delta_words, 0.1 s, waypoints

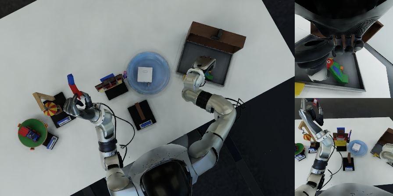R 225 1294 203, 21 97 -14, -42 -4 -91, 40, tips -8 -65 138, -8 -119 135, 5 -76 88, 19 -80 86, 30 -85 75. L -206 977 78, 6 -59 81, -67 -62 -40, 11, tips 0 83 132, -3 107 131, 7 79 84, 22 81 85, 36 82 77. Camera 1339, 0 100 7, 100 0 0

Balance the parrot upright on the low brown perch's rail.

R right 8 up 6 away 5 tipaway 2 cw 2 tipright 1 open 4t500499500i500500500m500500500l500500500 L away 1 ccw 1 close 11t500500500l500500500
